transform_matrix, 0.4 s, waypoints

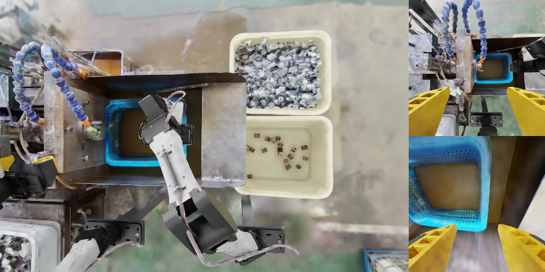R 332 15 186, -6 13 -99, -2 -99 -13, 66. L 274 273 500, 50 1 -87, -1 -100 -2, 94. Camera 330 -191 1022, 0 13 -99, 0 -99 -13
right matrix: 0.998 -0.018 -0.064 0.332 -0.010 -0.992 0.127 0.015 -0.066 -0.126 -0.990 0.186; gripper: 0.066
left matrix: 0.868 -0.009 0.497 0.274 -0.019 -1.000 0.014 0.273 0.496 -0.021 -0.868 0.500; gripper: 0.094

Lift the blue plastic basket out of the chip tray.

right matrix: 1.000 -0.009 -0.006 0.344 -0.008 -0.996 0.092 0.000 -0.006 -0.092 -0.996 0.248; gripper: 0.094
left matrix: 0.867 -0.010 0.497 0.274 -0.019 -1.000 0.014 0.273 0.497 -0.022 -0.867 0.501
